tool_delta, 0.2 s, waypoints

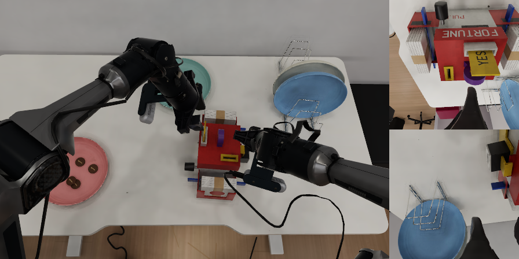R 177 657 296, 15 87 47, -96 1 30, 37. L 22 623 341, 41 91 -2, 7 -1 100, 48. Camera 854, 2 90 44, 100 -2 0

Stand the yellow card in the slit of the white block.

R500500500500500500499 L504497493502501499500
